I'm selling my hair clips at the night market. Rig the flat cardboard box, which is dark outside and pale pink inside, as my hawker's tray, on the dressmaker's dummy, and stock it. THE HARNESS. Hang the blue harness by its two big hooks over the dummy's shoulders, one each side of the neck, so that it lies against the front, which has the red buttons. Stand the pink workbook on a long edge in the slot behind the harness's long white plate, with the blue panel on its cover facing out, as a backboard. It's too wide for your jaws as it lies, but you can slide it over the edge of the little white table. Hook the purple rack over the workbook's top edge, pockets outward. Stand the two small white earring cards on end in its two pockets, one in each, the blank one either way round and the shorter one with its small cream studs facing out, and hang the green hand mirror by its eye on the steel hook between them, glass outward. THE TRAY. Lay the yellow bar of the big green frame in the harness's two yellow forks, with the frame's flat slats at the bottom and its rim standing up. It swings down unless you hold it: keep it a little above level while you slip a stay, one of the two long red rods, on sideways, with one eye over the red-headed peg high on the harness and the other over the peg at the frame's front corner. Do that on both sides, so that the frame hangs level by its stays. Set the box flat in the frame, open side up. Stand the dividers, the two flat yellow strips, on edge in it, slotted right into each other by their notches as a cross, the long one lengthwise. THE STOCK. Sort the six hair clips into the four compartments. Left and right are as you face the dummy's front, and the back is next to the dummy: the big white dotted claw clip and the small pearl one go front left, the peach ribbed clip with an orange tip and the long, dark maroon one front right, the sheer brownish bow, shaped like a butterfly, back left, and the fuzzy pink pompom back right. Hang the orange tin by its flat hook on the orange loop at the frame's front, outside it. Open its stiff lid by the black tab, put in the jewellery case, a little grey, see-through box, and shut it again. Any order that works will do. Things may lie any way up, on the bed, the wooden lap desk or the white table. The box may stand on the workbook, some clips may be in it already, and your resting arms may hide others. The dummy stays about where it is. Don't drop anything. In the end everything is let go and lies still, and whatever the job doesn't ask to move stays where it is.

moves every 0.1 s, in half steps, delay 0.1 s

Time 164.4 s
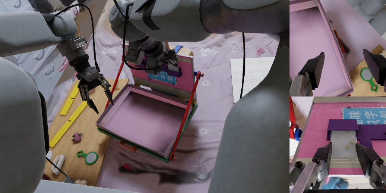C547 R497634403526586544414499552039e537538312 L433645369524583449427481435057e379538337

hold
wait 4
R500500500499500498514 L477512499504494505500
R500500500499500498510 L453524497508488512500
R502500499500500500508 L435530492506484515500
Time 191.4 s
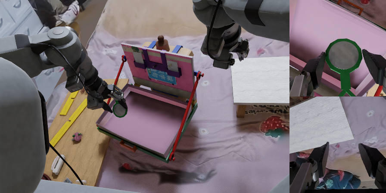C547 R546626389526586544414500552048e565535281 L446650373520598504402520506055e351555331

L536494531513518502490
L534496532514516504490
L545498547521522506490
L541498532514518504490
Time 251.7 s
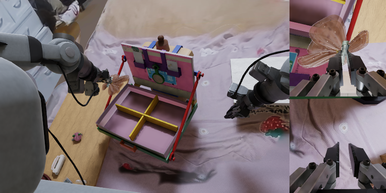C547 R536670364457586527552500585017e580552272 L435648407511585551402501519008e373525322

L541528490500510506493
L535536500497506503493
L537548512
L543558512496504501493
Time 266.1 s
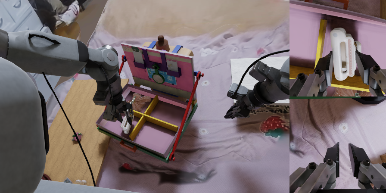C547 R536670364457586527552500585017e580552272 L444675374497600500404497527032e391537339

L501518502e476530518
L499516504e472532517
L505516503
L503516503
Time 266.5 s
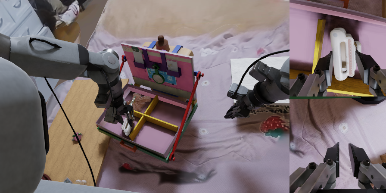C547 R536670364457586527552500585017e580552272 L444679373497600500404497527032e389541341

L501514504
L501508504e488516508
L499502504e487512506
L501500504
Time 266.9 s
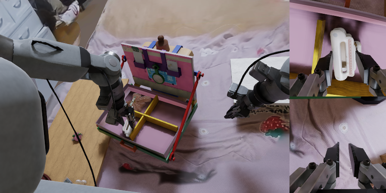C547 R536670364457586527552500585017e580552272 L444680373497600500404497527032e388543342

L501500504
L499500504
L499500504
L499500504
L499500504
L499500504
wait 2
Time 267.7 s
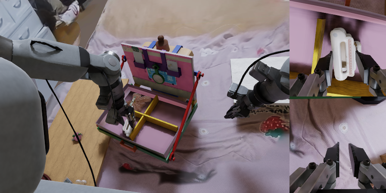C547 R536670364457586527552500585017e580552272 L444680374497600500404497527032e387543342

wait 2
L500502500500500500514
L500502500500500500512
L500500500500500500510
hold
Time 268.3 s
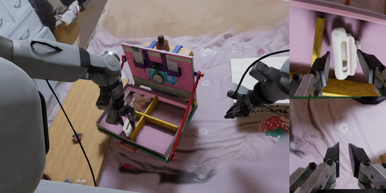C547 R536670364457586527552500585017e580552272 L444680374497600500404497527042e387543342

hold
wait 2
L502472499
L502444499
L492436507507508504500
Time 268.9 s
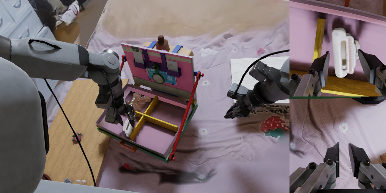C547 R536670364457586527552500585017e580552272 L444677374497600500404497526042e387542341

L480446510515516508500
L470462505519522513505e481474477
L465474500521528515505e479480479
L464484490517532514506
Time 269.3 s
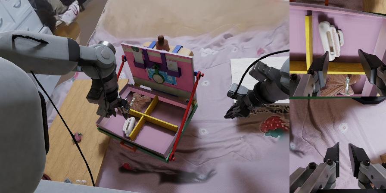C547 R536670364457586527552500585017e580552272 L439667377491599513408487537045e384535336

L462488484514532513500
L456494480512534511500
L454498472509536510500
L453504462503536510500e469482472
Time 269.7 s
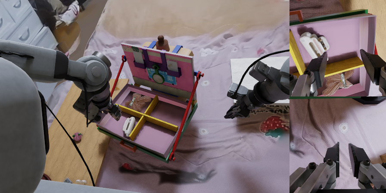C547 R536670364457586527552500585017e580552272 L431664376487595529424472558049e377531331

L452508458501538510500e473480471
L447512455499538511507
L447518447496536507507
L449522442492536507506e461490466
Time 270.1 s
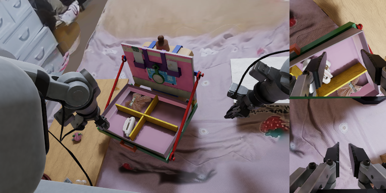C547 R536670364457586527552500585017e580552272 L423665370490594533442467575053e370530326

L450526436489536505500e474480462
L446524439489534505500
L449528434485530505500
L465520452488520503500e504480478
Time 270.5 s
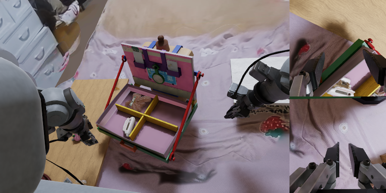C547 R536670364457586527552500585017e580552272 L414670359495596529466471590057e362529320

L467522453488518503500e526466482
L456524449489524505500
L462524449488520503500
L465524446486518502500e531476491
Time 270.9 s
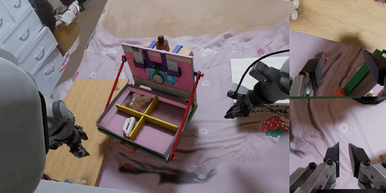C547 R536670364457586527552500585017e580552272 L407674349497597522482478596057e362525316

L464528442484522503500e543472498
L454528445485520506500
L463526446487516504500
L468526449486516502500
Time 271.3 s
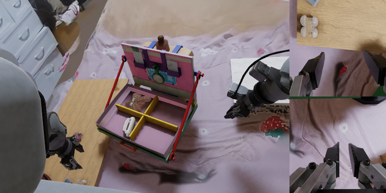C547 R536670364457586527552500585017e580552272 L401680339499599513499487599057e365523315

L473524452488514501500
L476518461490510501500
L485512471492506500500
L487510479494504502500
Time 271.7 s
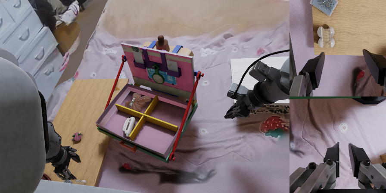C547 R536670364457586527552500585017e580552272 L397683332499600507507494600057e366523316

L490510480494504502500
L489510478494504502500
L490508482496504501500
L490508482496504501500
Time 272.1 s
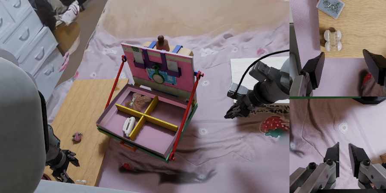C547 R536670364457586527552500585017e580552272 L395685329499600504510496599057e366524317

L490508482496504499500
L490508480496504499500
L493506483
L497504488
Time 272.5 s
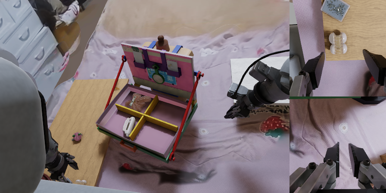C547 R536670364457586527552500585017e580552272 L394686327499600502513498599057e366525318

L498502494
L499500496
L499500496
L499500496
L499500496
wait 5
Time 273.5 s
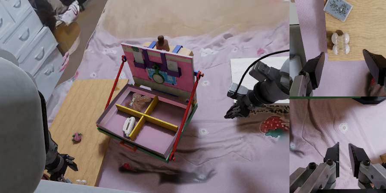C547 R536670364457586527552500585017e580552272 L393686326499600501513499599057e366526319

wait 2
L499524498498502501500
L499546498
L498550501
L500544500
L501540502
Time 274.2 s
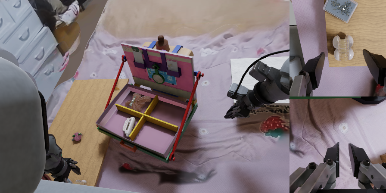C547 R536670364457586527552500585017e580552272 L393695325499600500514500599057e365533326

L501540502
L499524504501500502460
L501510504501500502460
L502502506502500499460
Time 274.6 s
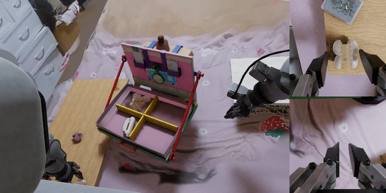C547 R536670364457586527552500585017e580552272 L393700325499600500514500599038e365538331

L499502504502500499470
L499500504502500499470
L499500504500500500470
L500478506
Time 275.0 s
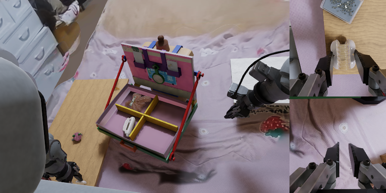C547 R536670364457586527552500585017e580552272 L393700325499600500514500599030e365538330

L500454506
L502444506
L501446502
L501468502
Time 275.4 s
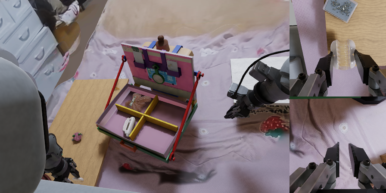C547 R536670364457586527552500585017e580552272 L393692325499600500514500599030e366531324

L499488504
hold
hold
hold
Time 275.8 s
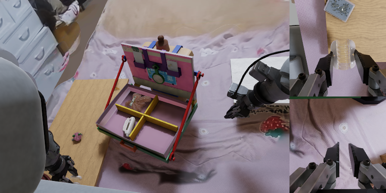C547 R536670364457586527552500585017e580552272 L393689325499600500514500599030e366526320

L510478518500504500490
L520456534500506500490
L536436566504510501490
L546424578504514501490
L552422591506516498490
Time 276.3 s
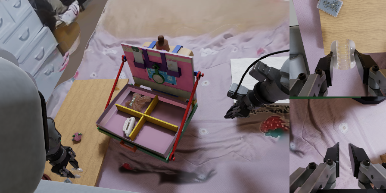C547 R536670364457586527552500585017e580552272 L399678333498600498521502598030e371519314

L553426595506516498490
L548444584504514501490
L543458575504512501490
L540466565502510499490
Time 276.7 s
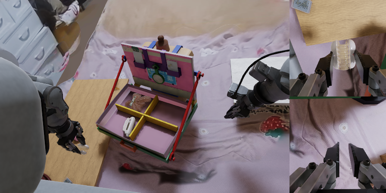C547 R536670364457586527552500585017e580552272 L407667346498600500529501596030e377514310

L528478546502506499490
L529484548504508499490
L535484554500510500490e507514525
L541482567502512499490e507518531
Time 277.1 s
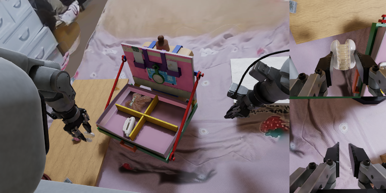C547 R536670364457586527552500585017e580552272 L413662357497600500536501593030e381515313

L533488549503508497490
L533496547502508499490
L537500556500510500490
L543502569502512499490e517530545
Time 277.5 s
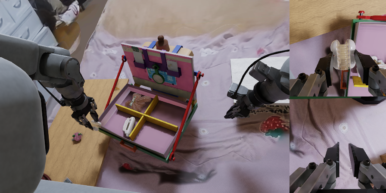C547 R536670364457586527552500585017e580552272 L420660367498600500543501590030e384518318

L529502548502508499490e500526534
L532508545500506500490
L537516554500510500490
L541518561502512499490e516540545
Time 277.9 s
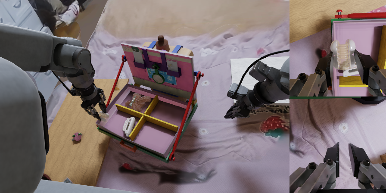C547 R536670364457586527552500585017e580552272 L425662375497600501548501588030e387522325

L526532540e500542544
L519548523
L509534508
L503530503
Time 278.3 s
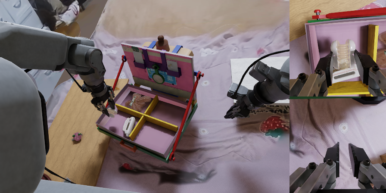C547 R536670364457586527552500585017e580552272 L430668382497600501551500586030e389530333

L502532506e487528520
L500536500e484532524
L506520500
L507516504
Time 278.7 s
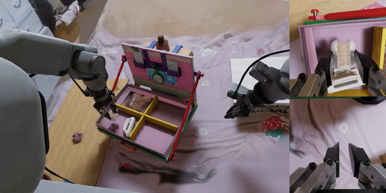C547 R536670364457586527552500585017e580552272 L429674382497600501551501586030e388534336

L504516505
L501518502
L501516504e486518510
L501516504e484520511
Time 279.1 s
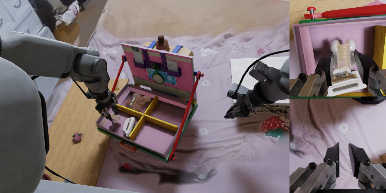C547 R536670364457586527552500585017e580552272 L430678382497600501551500586030e388536338

L504514501
L505512503
L503506503
L501502504
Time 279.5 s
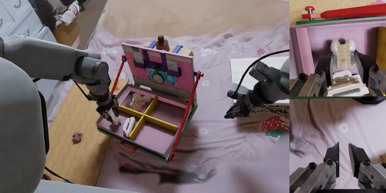C547 R536670364457586527552500585017e580552272 L430680382497600501551501586030e386539339

L503500503
L503500503
L503500503
L503500503
L503500503
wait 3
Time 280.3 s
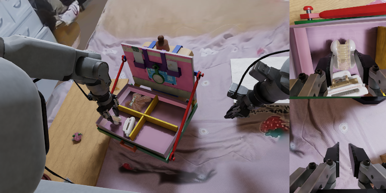C547 R536670364457586527552500585017e580552272 L430680382498600501551500586030e386539339

hold
L500500500500502500514
L500500500500502500512
L500500500500500500510
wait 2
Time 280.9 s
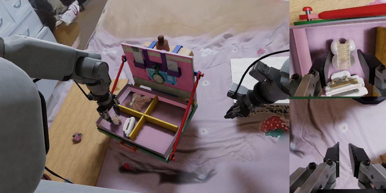C547 R536670364457586527552500585017e580552272 L430680382497600502552500586041e386539339

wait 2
L500472500
L502446499
L495438506501490496500
L488446508502480493500
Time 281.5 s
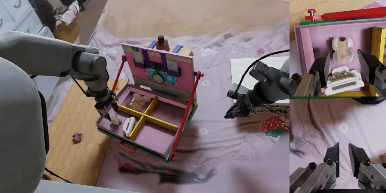C547 R536670364457586527552500585017e580552272 L430674383498600501550500587041e384536337

L475462514504470493500
L472474517505466490500
L468482520505464488500
L471484521505464488500
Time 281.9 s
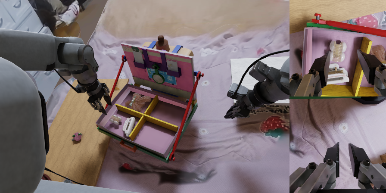C547 R536670364457586527552500585017e580552272 L426666387504600505529494595041e376533332

L474488524505464490500
L476490526505466490500
L477494530505466490500
L477496534505464490500
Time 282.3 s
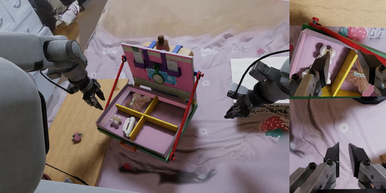C547 R536670364457586527552500585017e580552272 L421664393511599512499488599041e367535329

L480498537505464488500
L484502538505464488500e496502499
L487506541505464488500e507498504
L480508544506466492500
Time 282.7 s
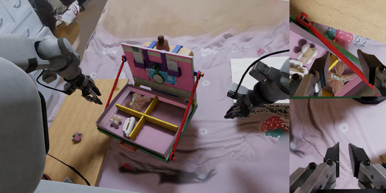C547 R536670364457586527552500585017e580552272 L418664401515597518475486596041e363537329

L481512547506464492500
L489516547505464490500e508512514
L494518550505464488500e520508519
L487520554503464491500
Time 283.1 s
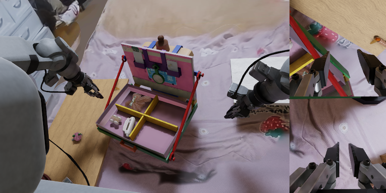C547 R536670364457586527552500585017e580552272 L416666411517595526449486585041e363540331

L487526556503464491500
L494528558505466490500
L499530559505466490500e529522529
L500532563505464490500e539522532
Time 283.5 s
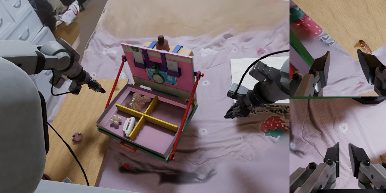C547 R536670364457586527552500585017e580552272 L414670423516593534427488568041e365545336

L496536564506466492500
L496540564505466490500
L502526541503480495500
L506524542505482494500
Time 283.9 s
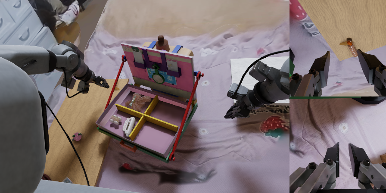C547 R536670364457586527552500585017e580552272 L413677435513591540413491548041e371552342

L508530556506474492500
L504530543502478493500e532532524
L506526540503482495500e533528521
L500522544505482496500
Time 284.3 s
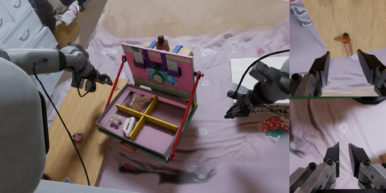C547 R536670364457586527552500585017e580552272 L415682444511589544406495533041e375559346

L503526537503484495500
L505520530501488496500
L504510520501492498500
L505508515502494499500
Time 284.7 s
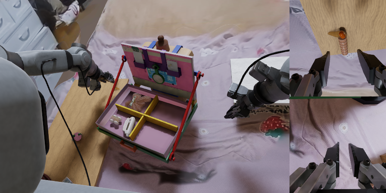C547 R536670364457586527552500585017e580552272 L414686451509588547403497523041e379564349

L505510515501494498500
L506510515501494498500
L502508514501494498500
L506506513501496498500
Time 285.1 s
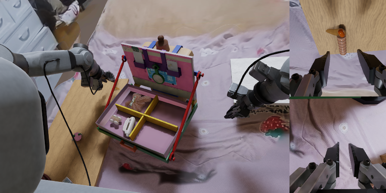C547 R536670364457586527552500585017e580552272 L415688453508588548402499518041e381567350

L504508513502496499500
L504508513502496499500
L506504507
hold
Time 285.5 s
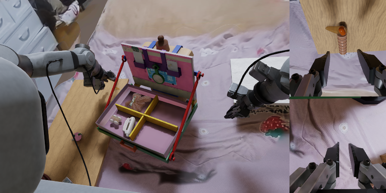C547 R536670364457586527552500585017e580552272 L415690455507587549401499515041e382570351

hold
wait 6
L499518511
L500536521
L498544521500498500500
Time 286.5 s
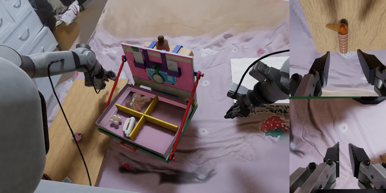C547 R536670364457586527552500585017e580552272 L416692457507587549401500515041e383572352

L498538521
L500532521
L500532521
L498524513
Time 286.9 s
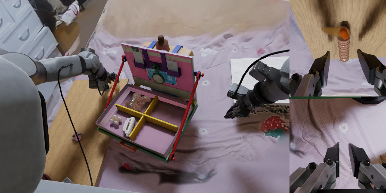C547 R536670364457586527552500585017e580552272 L416699461507587549401500514041e387580354

L497514505
L499506502498500501460
L500502500498500501460
L499500502500500500471
